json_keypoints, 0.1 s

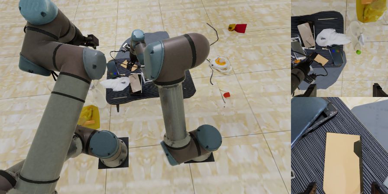R 601 107 24, 12 16 -98, 81 -58 0, 87. L 368 291 436, 49 0 -87, -1 100 -1, 88. Camera -172 47 930, 49 -1 -87, -6 -100 -2
{"right": {"points": [587.3, 87.0, 141.3, 558.0, 138.0, 23.8, 644.8, 75.4, 23.8]}, "left": {"points": [309.1, 291.2, 540.8, 367.6, 344.5, 435.8, 368.6, 236.9, 436.9]}}

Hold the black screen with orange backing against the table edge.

{"right": {"points": [588.9, 89.0, 122.8, 559.6, 139.8, 5.2, 646.7, 77.0, 5.4]}}
